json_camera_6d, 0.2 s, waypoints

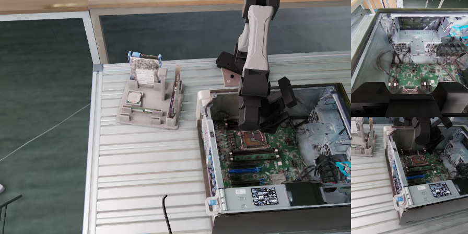R 302 30 1250, 70 38 61, 8 80 -59, 41. Camera 1119, 0 -59 -80
{"arm": {"position": [0.302, 0.030, 1.250], "rotation": [0.710, -0.462, -0.532, 0.078, 0.802, -0.592], "gripper": 0.041}}

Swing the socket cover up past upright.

{"arm": {"position": [0.282, 0.019, 1.238], "rotation": [0.712, -0.467, -0.524, 0.078, 0.795, -0.602], "gripper": 0.000}}
